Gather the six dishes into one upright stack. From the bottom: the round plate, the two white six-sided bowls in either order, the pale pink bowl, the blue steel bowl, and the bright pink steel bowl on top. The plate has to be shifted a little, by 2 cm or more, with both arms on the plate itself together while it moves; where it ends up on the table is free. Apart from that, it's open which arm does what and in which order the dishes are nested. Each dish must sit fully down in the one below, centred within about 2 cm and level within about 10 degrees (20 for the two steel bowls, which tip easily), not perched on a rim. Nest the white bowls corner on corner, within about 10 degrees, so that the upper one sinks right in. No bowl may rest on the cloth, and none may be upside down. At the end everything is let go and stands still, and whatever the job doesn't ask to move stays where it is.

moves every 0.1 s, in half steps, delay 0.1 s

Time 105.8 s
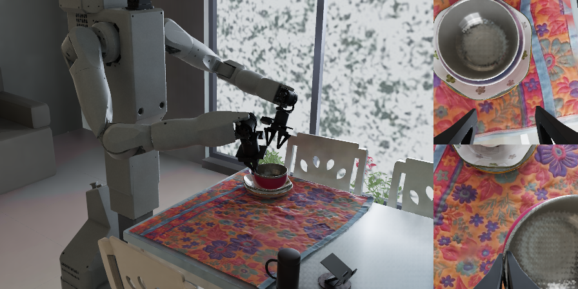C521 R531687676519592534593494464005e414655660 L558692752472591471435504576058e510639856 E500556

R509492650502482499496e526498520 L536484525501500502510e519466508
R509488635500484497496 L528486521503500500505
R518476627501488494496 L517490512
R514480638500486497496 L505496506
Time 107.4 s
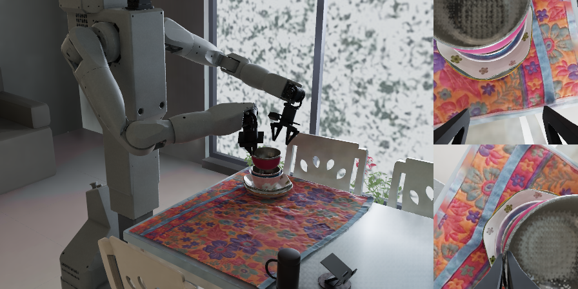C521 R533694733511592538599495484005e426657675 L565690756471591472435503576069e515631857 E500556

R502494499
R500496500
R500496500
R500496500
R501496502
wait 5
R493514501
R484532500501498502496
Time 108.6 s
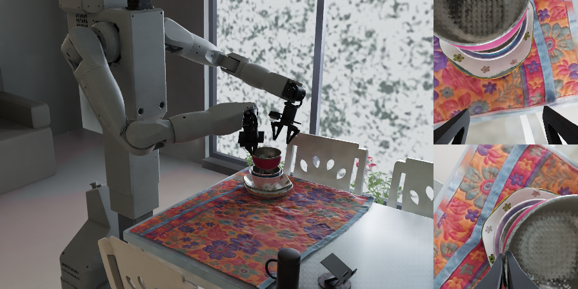C521 R533694733512592538599494484005e426657674 L565689756471591471434503575069e515631857 E500556

R482546500
R483556501
R492546499
R493534501
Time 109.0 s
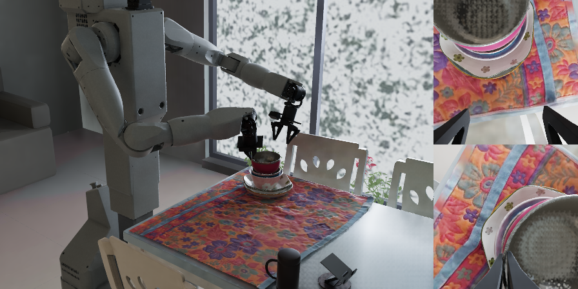C521 R532700732512591539599494485005e424659675 L565689756471591471434503575069e515631857 E500556

R496520501
R494512502
R493506501500500503516
R493504501500500503516
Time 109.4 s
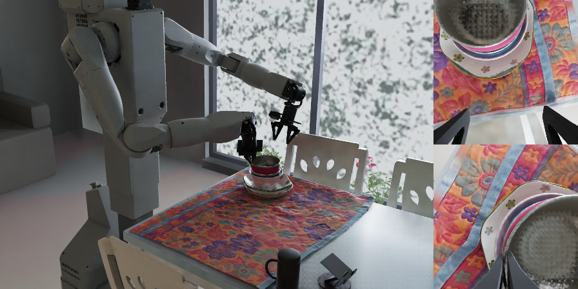C521 R532703732512592538599494484006e424660676 L565689756471591471434503575069e515631857 E500556

R493500498498500501524
R496494498498500501512
R494478492498500501506
R495464484
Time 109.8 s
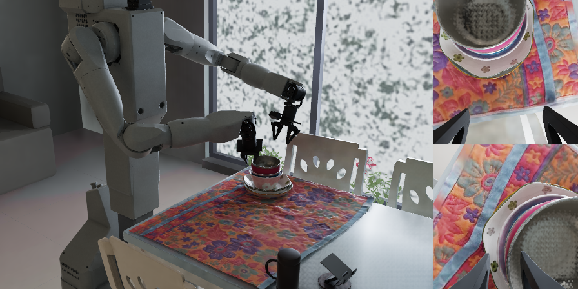C521 R531702733511592539599495485029e423660675 L565689756471591471434503575069e515631857 E500556

R490446472
R491430461
R457440450500502500523
R425456445499502498523e436482421
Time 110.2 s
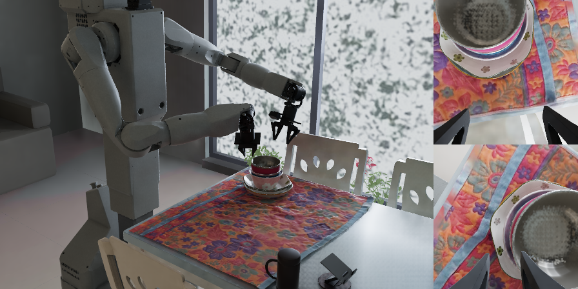C521 R529692728511592538599495485034e421657670 L565689756471591471434503575069e515631857 E500556

R413478450498500501526e427484423
R418492450497500503515
R448492465498502501513
R465492482500500500506
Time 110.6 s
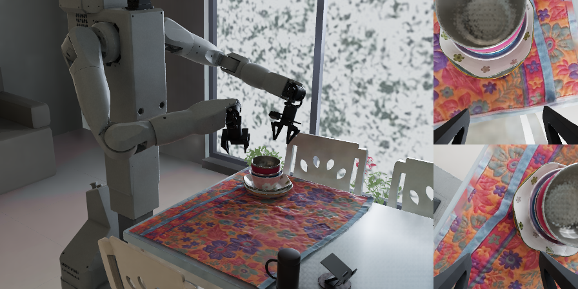C521 R515687719511592538599494485066e411655658 L565689756471591471434503575069e515631858 E500556

R483496495e486490483
R492498499e496490488
hold
R501498494
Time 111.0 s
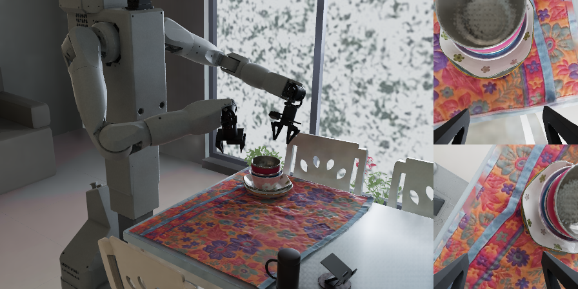C521 R511687719511592539599495485069e408655655 L565689756471591471434503575069e515631857 E500556

R502500496
R500500497
hold
hold
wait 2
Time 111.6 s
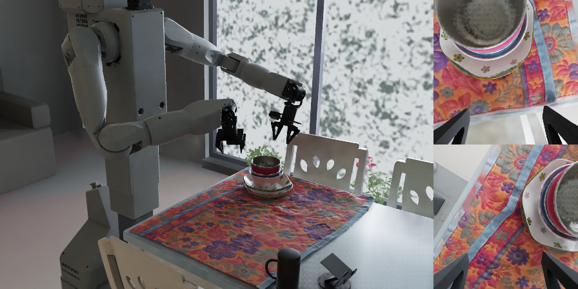C521 R511687719511592539599495485069e408654655 L565689756471591471434503575069e515631857 E500556

hold
hold
hold
hold
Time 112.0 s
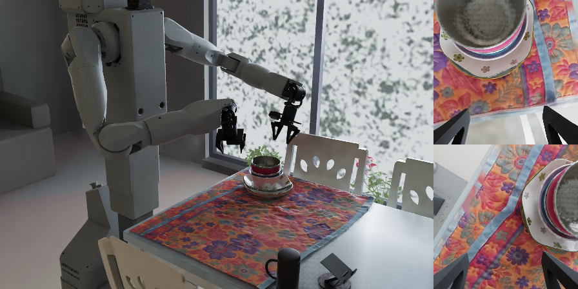C521 R511687719511592539599495485069e408654655 L565689756471591471434503575069e515631857 E500556

hold
hold
hold
hold
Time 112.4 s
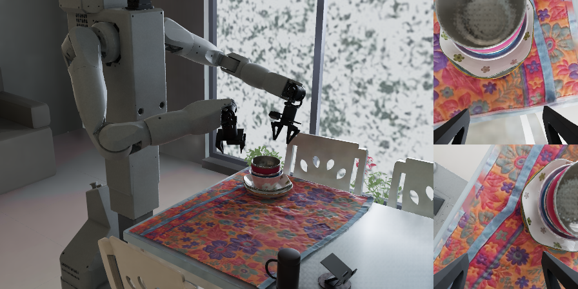C521 R511687719511592539599495485069e408654655 L565689756471591471434503575069e515631857 E500556

hold
hold
hold
hold
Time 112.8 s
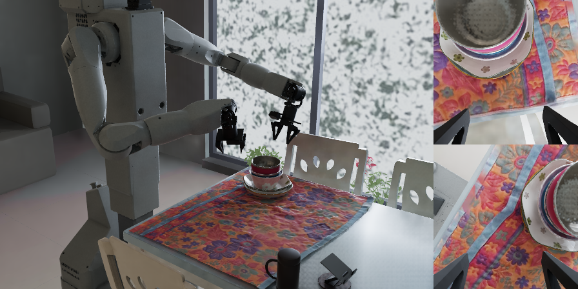C521 R512687719511592539599495485069e408654655 L565689756471591471434503575069e515631857 E500556

done
